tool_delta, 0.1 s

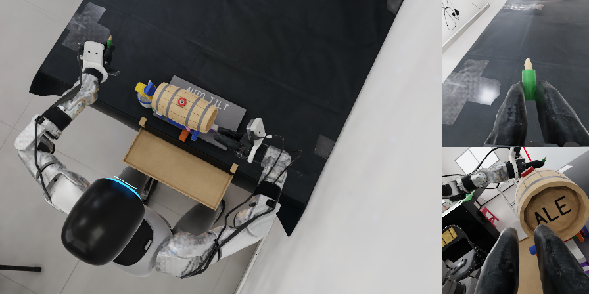R -1 1072 237, -90 6 44, 39 56 73, 15. L -314 1099 496, 21 37 90, 97 3 -24, 11. Camera 1220, 0 98 19, 100 0 0

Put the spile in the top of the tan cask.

R500500500500500500499 L531514489489521511489
